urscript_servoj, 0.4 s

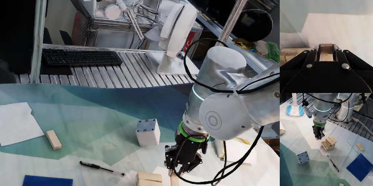R joints -4 -12 11 138 -10 57 42, 420 -59 65, -3 -6 -100, -43 -90 7, 24. Camera -46 493 789, 68 -46 -57, -36 -89 29
servoj([-0.0614, -0.2058, 0.1967, 2.4083, -0.1788, 0.9935, 0.7337])
rq_move(189)

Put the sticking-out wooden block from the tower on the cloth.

servoj([-0.0706, -0.2256, 0.1894, 2.3828, -0.1805, 0.9906, 0.7192])
rq_move(255)
